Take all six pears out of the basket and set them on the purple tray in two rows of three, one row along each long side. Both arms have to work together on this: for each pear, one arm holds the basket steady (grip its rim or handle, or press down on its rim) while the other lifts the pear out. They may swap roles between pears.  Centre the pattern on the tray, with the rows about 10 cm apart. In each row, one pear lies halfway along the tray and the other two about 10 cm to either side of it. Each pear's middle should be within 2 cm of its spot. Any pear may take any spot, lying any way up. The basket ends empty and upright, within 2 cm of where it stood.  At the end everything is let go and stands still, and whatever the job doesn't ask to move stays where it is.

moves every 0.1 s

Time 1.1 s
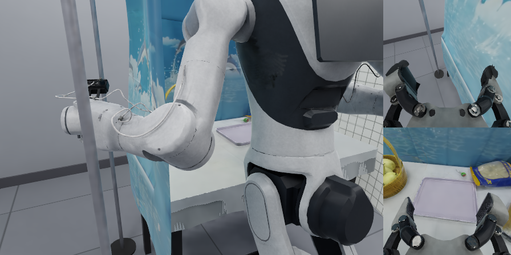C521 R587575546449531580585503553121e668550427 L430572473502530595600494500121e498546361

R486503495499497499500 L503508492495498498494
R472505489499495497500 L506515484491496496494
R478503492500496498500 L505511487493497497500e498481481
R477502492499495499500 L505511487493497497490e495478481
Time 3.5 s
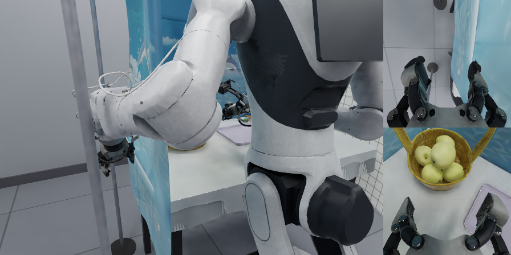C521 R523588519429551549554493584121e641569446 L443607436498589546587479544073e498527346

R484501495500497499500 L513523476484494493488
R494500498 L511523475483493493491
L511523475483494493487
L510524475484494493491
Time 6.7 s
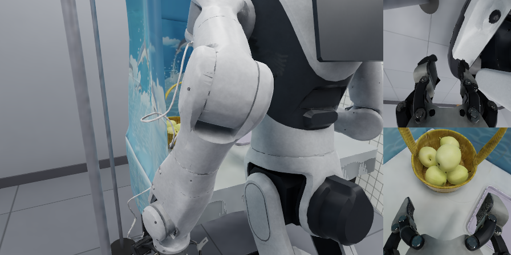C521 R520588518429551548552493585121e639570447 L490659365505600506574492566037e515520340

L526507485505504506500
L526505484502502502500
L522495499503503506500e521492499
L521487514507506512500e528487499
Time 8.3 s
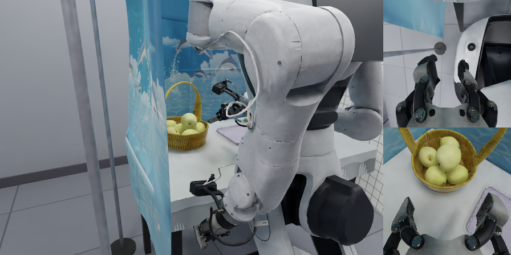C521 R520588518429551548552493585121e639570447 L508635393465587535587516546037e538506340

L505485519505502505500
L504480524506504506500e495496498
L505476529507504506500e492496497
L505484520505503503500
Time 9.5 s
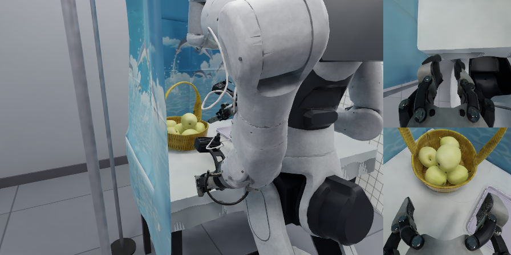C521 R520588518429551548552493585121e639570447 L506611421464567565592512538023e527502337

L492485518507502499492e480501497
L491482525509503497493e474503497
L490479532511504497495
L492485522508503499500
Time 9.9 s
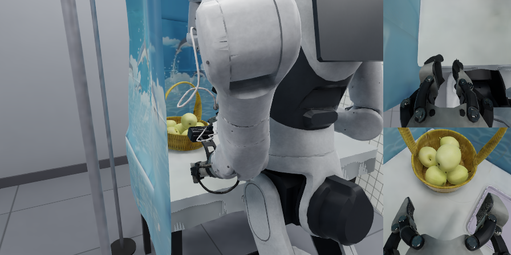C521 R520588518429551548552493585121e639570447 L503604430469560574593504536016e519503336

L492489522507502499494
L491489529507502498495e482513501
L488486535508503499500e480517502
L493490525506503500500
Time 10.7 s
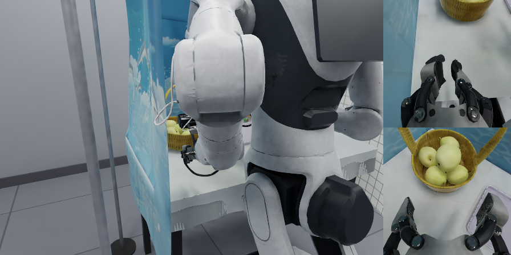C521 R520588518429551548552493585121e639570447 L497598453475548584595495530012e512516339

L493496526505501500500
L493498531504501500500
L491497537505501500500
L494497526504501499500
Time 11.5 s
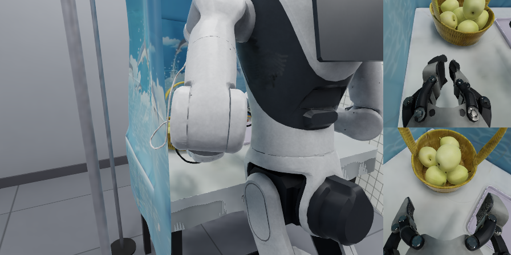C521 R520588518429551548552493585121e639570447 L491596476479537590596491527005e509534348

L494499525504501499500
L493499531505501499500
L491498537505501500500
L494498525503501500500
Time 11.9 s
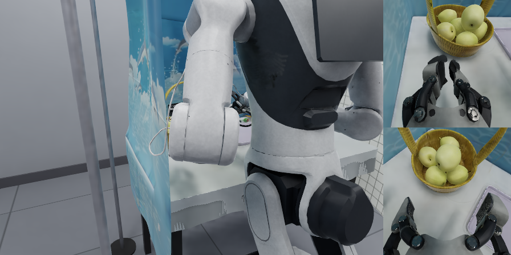C521 R520588518429551548552493585121e639570447 L489595488480532593596488524005e508543355

L494497525504501500500
L494499531504501499500
L492498537505501500500
L494498525504500500500
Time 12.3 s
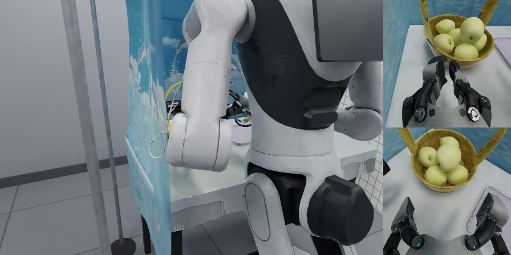C521 R520588518429551548552493585121e639570447 L486594500482527595597487522005e507551363

L496498523503500502495
L498498525502501504495
L498497526502501504500
L499498521502501503500
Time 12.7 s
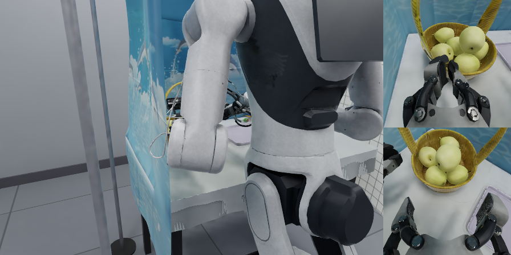C521 R520588518429551548552493585121e639570447 L485593509482523596597491521000e506555370

L499499515501501503500
L500499512501500503500
L500499511501500503500e504506509
L501500510
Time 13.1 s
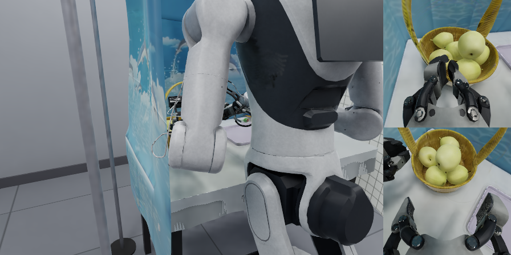C521 R520588518429551548552493585121e639570447 L485592514481521596598495520000e506558375

L499500508500500502500
L500500507
L501500508500500502500
L500500507500500502500
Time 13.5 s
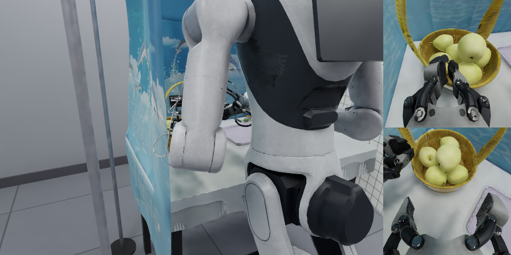C521 R520588518429551548552493585121e639570447 L485592517481520596598497520000e506559377

L500500504
hold
hold
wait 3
L498502501
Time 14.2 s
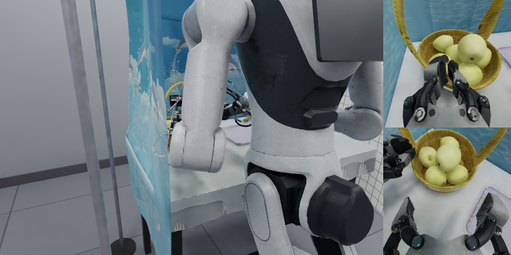C521 R520588518429551548552493585121e639570447 L485592517481520596598498520000e506560378

L496504502500498501500
L495505503500497501500
L496505503501497500500
L496505502501497500500
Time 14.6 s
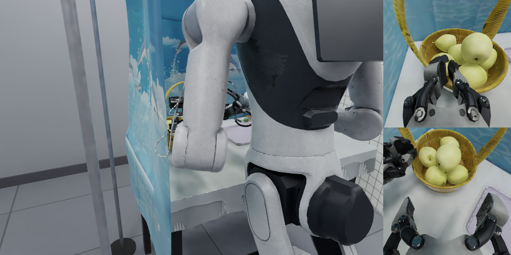C521 R520588518429551548552493585121e639570447 L483594518477520595597499524000e507561380

L496505502500497500500
L496505503500497500500
L496505503
L497504502
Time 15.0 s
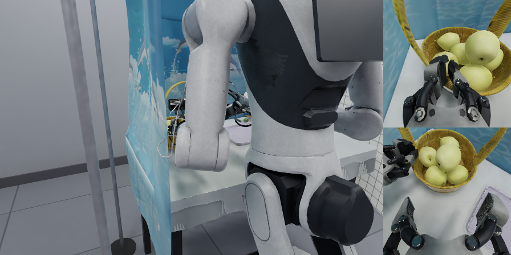C521 R520588518429551548552493585121e639570447 L481596519474520594596499527000e509561382

L499502501
L499501500
L499502500
L499503500
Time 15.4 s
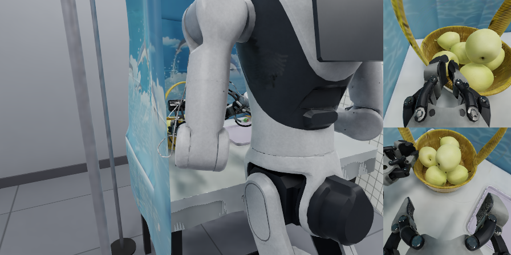C521 R520588518429551548552493585121e639570447 L481597519474520594596499527000e508562382

L500502500
L500502500
L500502500
L500503500
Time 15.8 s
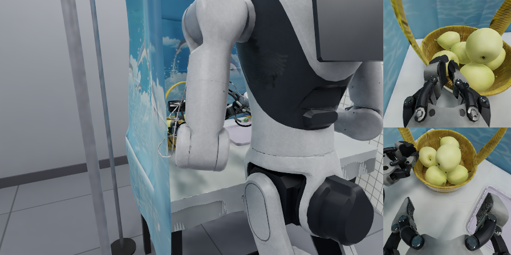C521 R520588518429551548552493585121e639570447 L481598519474519594596499527000e509562383

L500504499
L500505499
L500500500
L500500500500500500500
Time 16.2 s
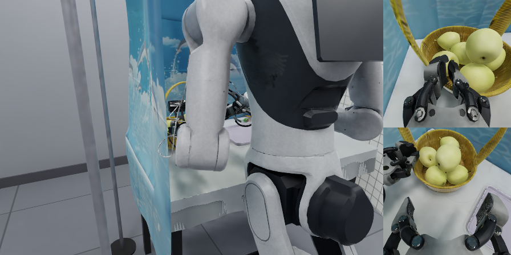C521 R520588518429551548552493585121e639570447 L481598519474519595596499527000e509562383

hold
hold
hold
hold
R488503507499503498500
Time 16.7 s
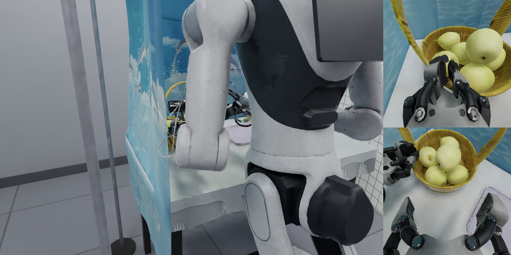C521 R520589519430552548553492585121e637570448 L481598519473519595596499527000e509562383

R476506514499506496500 L500502500
R468505517500507496490 L500502500
R467506517500507495490 L500503500
R470505515499506496493 L500503499
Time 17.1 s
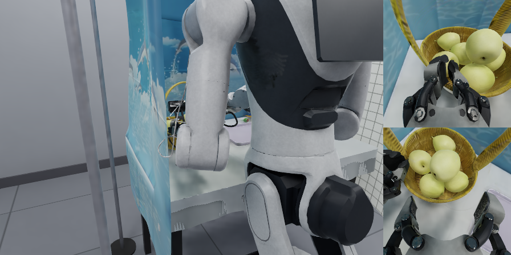C521 R509593526439557555560489579112e621571452 L481598520474518595596499527000e509562383

R470506516499505497495 L500503499
R472510518500505497500 L500503499
R477508515500503497500 L500503499
R483508514 L500503499
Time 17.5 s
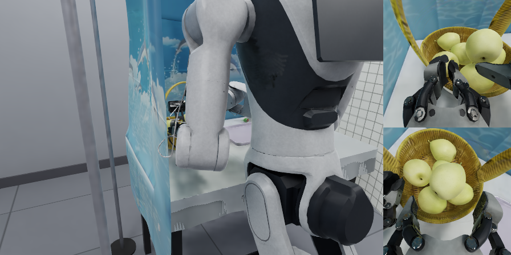C521 R499597532444560557564487576108e609569456 L481598520474518595596499527000e509562383

R487509514 L500503499
R490509512 L500503499
R494504507e498499514 L500503499
R495503506e499499514 L500503499
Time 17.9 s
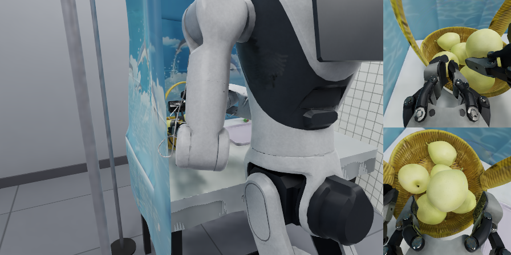C521 R496600536444560557564487576108e606568460 L481598520474518595596499527000e509562383

R495504506 L500503499
R494504505 L500503499
R496502503 L500503499
R496501504 L500503499
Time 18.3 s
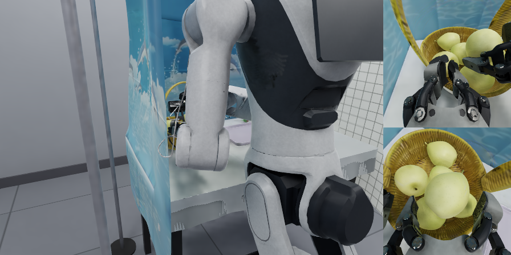C521 R494602538444560558564486576108e605568463 L481598520474518595596499527000e509562383

R495502505e499499511 L500503499
R495502505e499498513 L500503499
R496502505 L500503499
R498502503500500500460 L500503499
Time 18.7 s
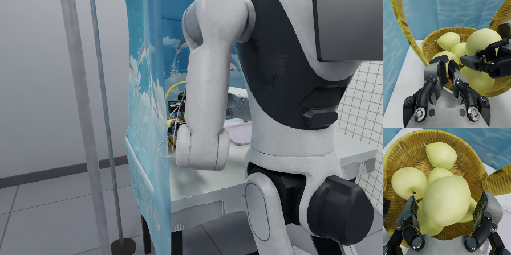C521 R493603539444560557564486576102e604567466 L481598520474518595596499527000e509562383

R499500501500501500460 L500503499
R499498500500501501460 L500503499
R499500500500500500460 L500503499
R499500500500500500460 L500503499
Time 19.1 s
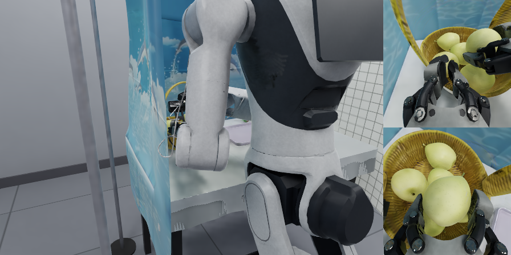C521 R493603540444560558564486575084e604567466 L481598520474518595596499527000e509562383

R499500499500500500460 L500503499
L500503499
L500503499
L500503499
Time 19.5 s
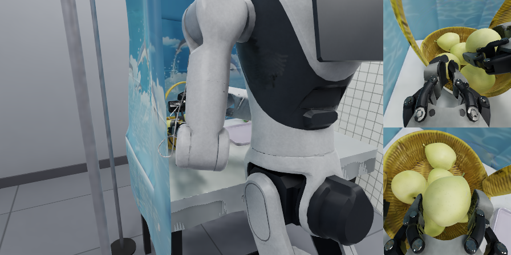C521 R493603540445560558564487575084e604567466 L481598520474518595596499527000e509562383

L500503499
L500503499
L500503499
L500503499
L500503499
R512489501500502499490 L500503499
R524479502501504497490 L500503499
R531477508501501498490 L500503499
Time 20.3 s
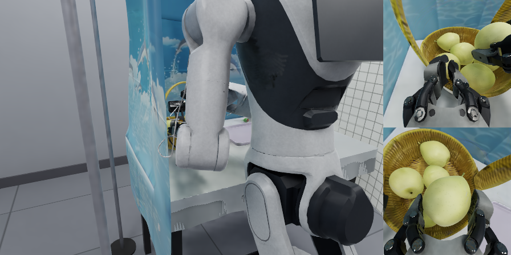C521 R499598540447561559565485574084e607568466 L481598520474518595596499527000e509562383

R532482510499497499490 L500503499
R536486513498497499490 L500503499
R523489510 L500503499
R523492511499498500490 L500503499
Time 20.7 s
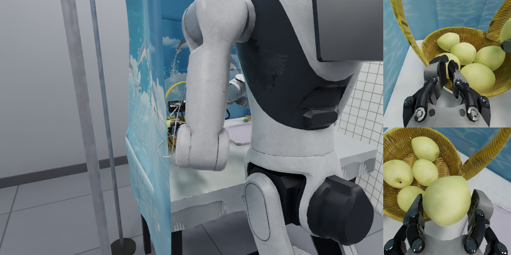C521 R509594542446564555562486577084e616570468 L481598520474518595596499527000e509562383

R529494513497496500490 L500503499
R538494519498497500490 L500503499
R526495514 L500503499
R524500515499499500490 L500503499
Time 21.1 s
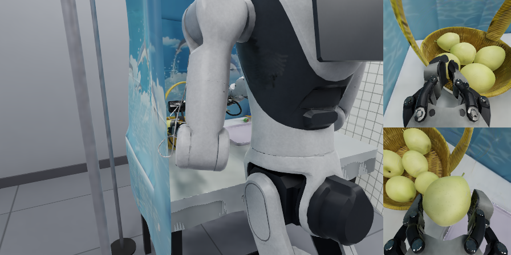C521 R520593547443566550558489581084e625570470 L481598520474518595596499527000e509562383

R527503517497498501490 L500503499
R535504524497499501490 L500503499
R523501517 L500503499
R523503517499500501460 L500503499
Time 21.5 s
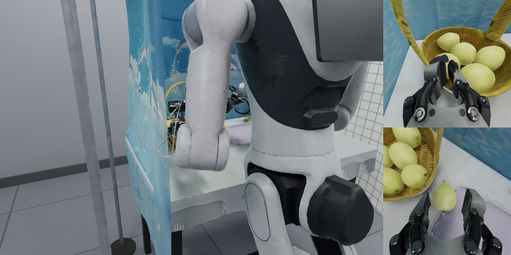C521 R529595553441566545556494583054e631570472 L481598520474518595596499527000e509562383

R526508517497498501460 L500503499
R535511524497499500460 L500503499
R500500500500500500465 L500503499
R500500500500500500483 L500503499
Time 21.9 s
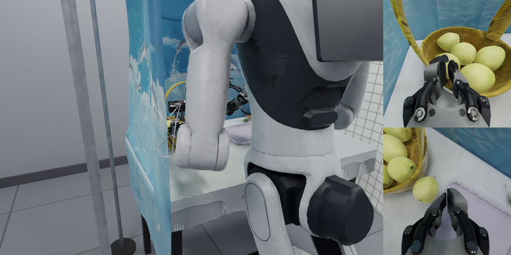C521 R535597556439567542555496584001e635569473 L481598520474518595596499527000e509562383

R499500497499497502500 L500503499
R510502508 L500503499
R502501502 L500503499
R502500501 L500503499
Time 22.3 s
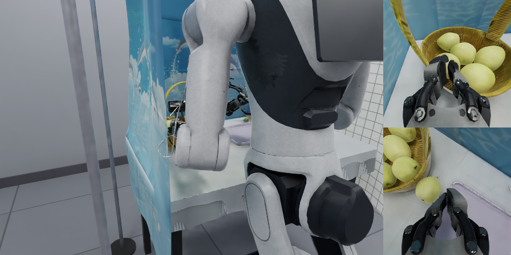C521 R535597556438567541554497584000e635569473 L481598520474518595596499527000e509562383

R502499501 L500503499
R501499501 L500503499
L500503499
L500503499
L500503499
R500504496500498496540 L500503499
R498507490501495493540 L500503499
R495508487502492492540 L500503499
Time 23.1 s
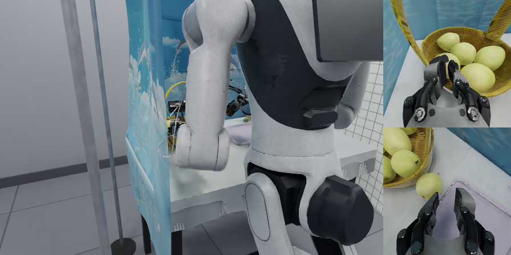C521 R535599554441570539549493587035e636569474 L481598520474518595596499527000e509562383

R495508487502492492540 L500503499
R496509488501492491540 L500503499
R496509487501492491540 L500503499
R496508488502492492535 L500503499
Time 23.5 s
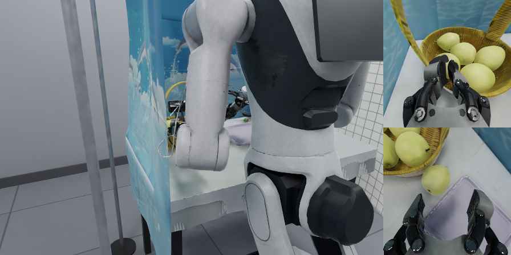C521 R534604548446577534538486592091e635568477 L481598520474518595596499527000e509562383

R496509487502492492521 L500503499
R495512489502493492508 L500503499
R492513491501494492500 L500503499
R488517497501496495500 L500503499
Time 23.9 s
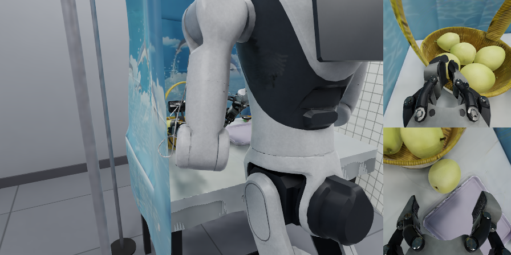C521 R532610544451582531527481594105e633568479 L481598520474518595596499527000e509562383

R484519504501498498500 L500503499
R490514503 L500503499
R491510504 L500503499
R490511505 L500503499
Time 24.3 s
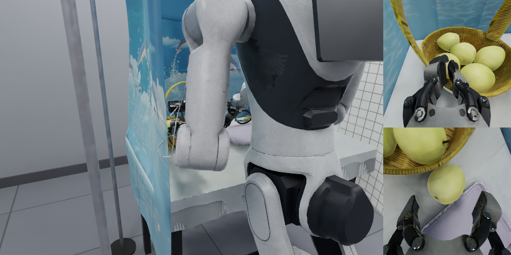C521 R528616545452582531526480595105e630567481 L481598520474518595596499527000e509562383

R491511504 L500503499
R492508504 L500503499
R492506504 L500503499
R493505503 L500503499
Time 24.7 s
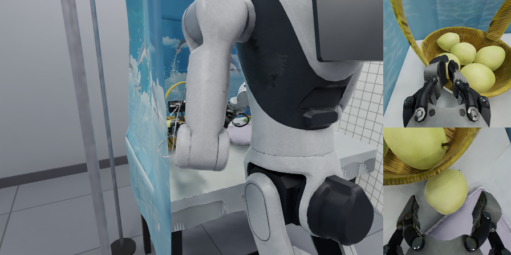C521 R526620547452583530526480595105e627567482 L481598520474518595596499527000e509562383

R495503501 L500503499
R495503502 L500503499
R494504502 L500503499
R494504502 L500503499
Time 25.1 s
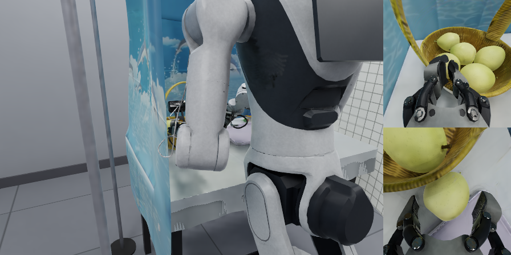C521 R525622547452583530526480595105e626567482 L481598520474518595596499527000e509562383

R495504502 L500503499
R496501502500500501460 L500503499
R497500501500500501460 L500503499
R498499500500500501460 L500503499
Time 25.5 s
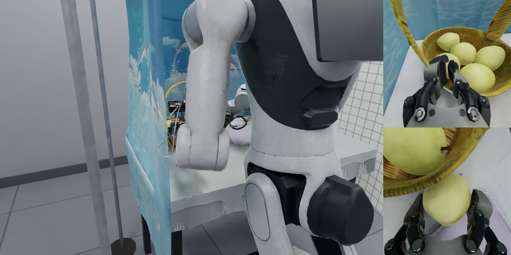C521 R524622548452582530526480595082e625567483 L481598520474518595596499527000e509562383

R498499500500500500460 L500503499
R498499500500500500460 L500503499
R498499500500500500460 L500503499
L500503499
L500503499
L500503499
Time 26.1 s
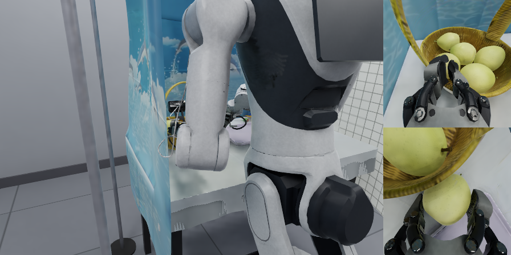C521 R523622548452582530526480595082e625567483 L481598520474518595596499527000e509562383

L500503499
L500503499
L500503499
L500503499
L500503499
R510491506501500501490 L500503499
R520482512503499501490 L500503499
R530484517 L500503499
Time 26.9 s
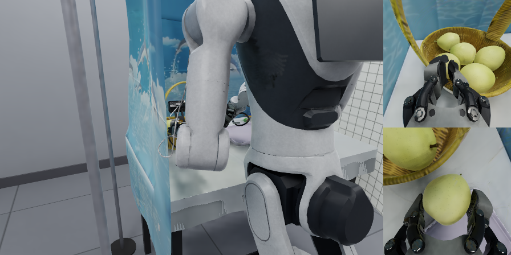C521 R528618551451581532525478594082e629566484 L481598520474518595596499527000e509562383

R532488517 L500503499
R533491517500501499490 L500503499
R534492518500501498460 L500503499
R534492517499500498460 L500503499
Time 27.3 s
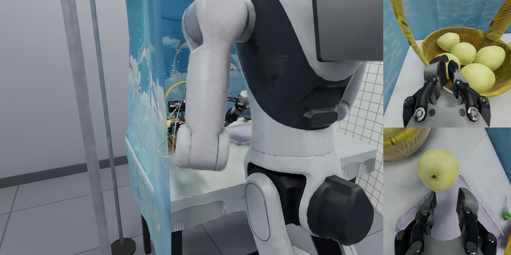C521 R540613558451581532525478594032e636565485 L481598520474518595596499527000e509562383

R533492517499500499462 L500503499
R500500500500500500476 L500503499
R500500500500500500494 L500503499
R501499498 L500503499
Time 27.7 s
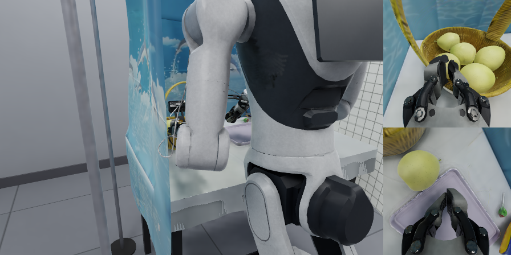C521 R543611560451581531525479595000e638564486 L481598520474518595596499527000e509562383

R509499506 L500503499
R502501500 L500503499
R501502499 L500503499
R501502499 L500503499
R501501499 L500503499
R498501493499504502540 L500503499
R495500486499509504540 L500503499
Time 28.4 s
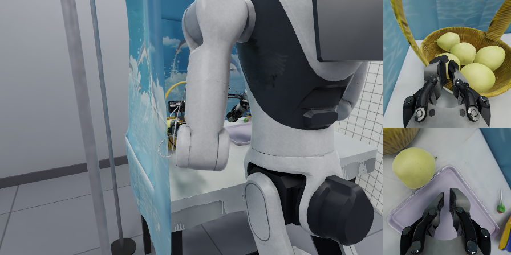C521 R544611560451581533530479593019e639565484 L481598520474518595596499527000e509562383

R491500478499512506540 L500503499
R489499474498514507540 L500503499
R488500473498515508540 L500503499
R488499475498514508527 L500503499
